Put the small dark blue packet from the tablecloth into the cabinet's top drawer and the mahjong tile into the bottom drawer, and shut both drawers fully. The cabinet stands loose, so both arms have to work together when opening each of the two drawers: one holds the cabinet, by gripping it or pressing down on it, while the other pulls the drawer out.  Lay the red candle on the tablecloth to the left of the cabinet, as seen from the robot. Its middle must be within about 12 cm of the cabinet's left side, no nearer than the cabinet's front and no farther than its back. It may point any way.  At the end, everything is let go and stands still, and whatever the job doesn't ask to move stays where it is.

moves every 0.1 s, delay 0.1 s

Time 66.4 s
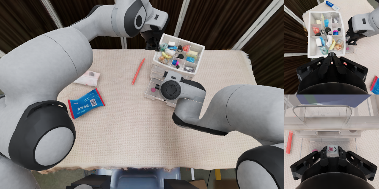C569 R541701332514592537593500463037e567564240 L525652366539592496458514411001e445579263

R500507502 L499508498
R501506502 L499508498
R500505501 L499508498
R500504501 L499508498
R499502501 L499508498
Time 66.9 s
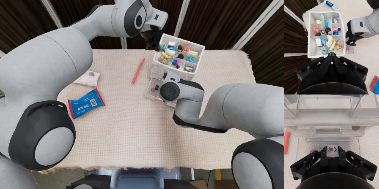C569 R542705333515592537593500463037e567566243 L525652366539592496458514411001e445579263

R500499501 L499508498
L499508498
L499508498
L499508498
L499508498
L499508498
L499508498
L499508498
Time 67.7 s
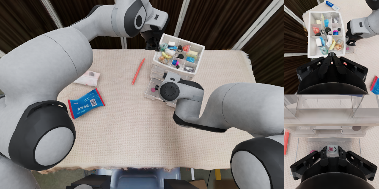C569 R542704333515592537593500463037e567566243 L525652366539592496458514411001e445579263

L499508498
L499508498
L499508498
L499508498
R500500500500500500514 L499508498
R500500500500500500512 L499508498
R500500500500500500512 L499508498
R500500500500500500506 L499508498
L499508498
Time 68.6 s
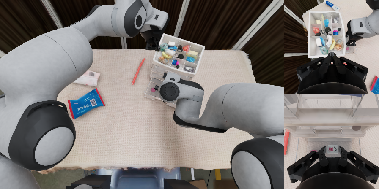C569 R542704333515592537593500463049e567564241 L525652366539592496458514411001e445579263

L499508498
L499508498
L499508498
L499508498
L499508498
L499508498
R499477497 L499508498
R498455494 L499508498
R493455482504500498500 L499508498
R488476472508500496500 L499508498
R487496474507500497500 L499508498
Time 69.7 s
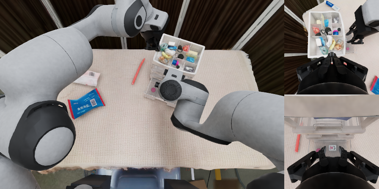C569 R538690327517589543593500464049e563556230 L525652366539592496458514411001e445579263

R489496478510501497494 L499508498
R488496477513501496494 L499508498
R485501472512500496495 L499508498
R488512477511500495500 L499508498
R492521486513500495500 L499508498
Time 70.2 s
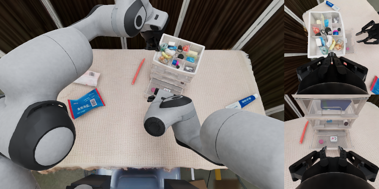C569 R532689315524577559593499463043e557553224 L525652366539592496458514411001e445579263

R492527486511500496500 L499508498
R495521495508500498500 L499508498
R501512508506500498500 L499508498
R507509517 L499508498
R507508520 L499508498
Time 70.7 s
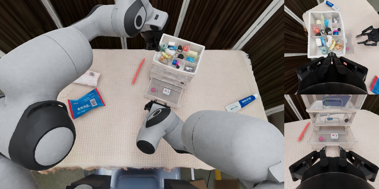C569 R531699314528567569593500463042e554557231 L525652366539592496458514411001e445579263

R509501529 L499508498
R512501533 L499508498
R508503522 L499508498
R507503521 L499508498
R507502522 L499508498
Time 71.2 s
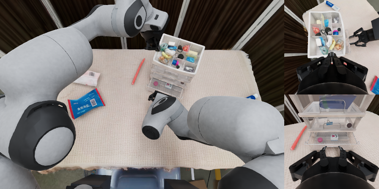C569 R536700326528567569593500463042e557561237 L525652366539592496458514411001e445579263

R508501524 L499508498
R508503521 L499508498
R505502515 L499508498
R504501515 L499508498
R505501513 L499508498
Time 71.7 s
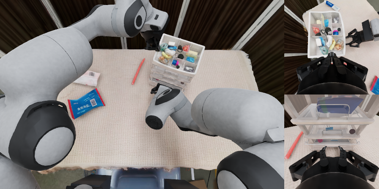C569 R540700336528567569593500463042e559564241 L525652366539592496458514411001e445579263

R504502510 L499508498
R502502506 L499508498
R502502505 L499508498
R502501506 L499508498
R503501508 L499508498
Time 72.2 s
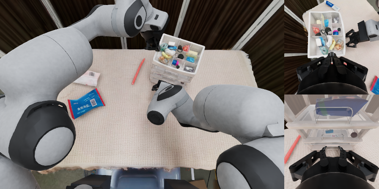C569 R541700340528567569593500463042e560565243 L525652366539592496458514411001e445579263

R503502508 L499508498
R503502506 L499508498
R502502504 L499508498
R502502504 L499508498
R502502504 L499508498
R502502504 L499508498
R502502503 L499508498
R502502503 L499508498
R502502503 L499508498
R502502503 L499508498
R496491488 L492490495
R491481474 L485472491
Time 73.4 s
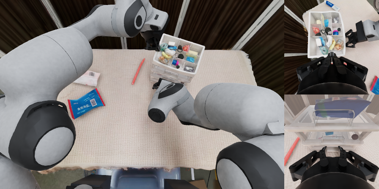C569 R541699341527567569593500463042e560564241 L525652366539592496458514410001e444577261

R489469469500500500523 L475467486499501500540
R492469477500500500523 L474476483499501499540
R497476488499500500520 L478494485499500499537
R499489493498501500511 L489499493500500499528
R499490493499501500521 L492495493500500500540
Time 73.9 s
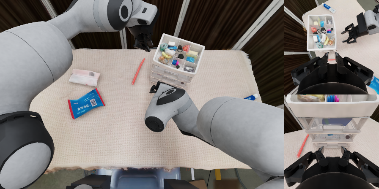C569 R537686331527567569593500463065e558555228 L513641360539592495457513411032e439569255

R497490493499500500520 L491494492500500499540
R497487493500500500517 L487495491500500499540
R498489494500500499508 L489496494500500499533
R498493495 L494498495500500500524
R499494495 L496498496500500500515
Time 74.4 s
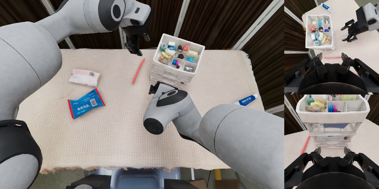C569 R536681328528567569593500463085e557553223 L508639357539592495457513411079e437565251

R499494496 L494497496500500500505
R498494496 L494497496
R498494496 L494498495
R498495497 L496498496
R499498498 L498498497
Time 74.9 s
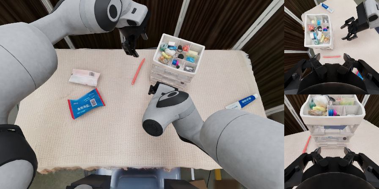C569 R536677326528566569593500463085e556551220 L505638356539592495458513410085e437564249

L501500498
hold
hold
hold
hold
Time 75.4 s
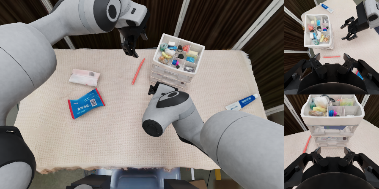C569 R536677326528567569593500463085e556551219 L505638356539592495457513411085e437563248

hold
hold
hold
hold
hold
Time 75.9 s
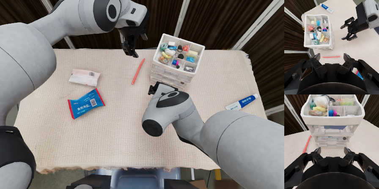C569 R536677326528567569593500463085e556551219 L505638356539592495457513411085e437563248

hold
hold
hold
hold
hold
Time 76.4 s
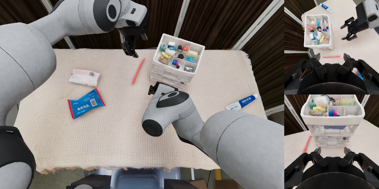C569 R536677326528567569593500463085e556551219 L505638356539592495457513411085e437563248

hold
hold
hold
hold
hold
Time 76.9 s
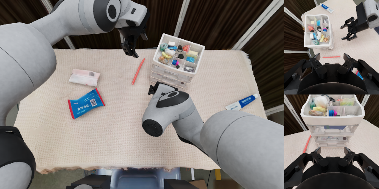C569 R536677326528567569593500463085e556551219 L505638356539592495457513411085e437563248

done
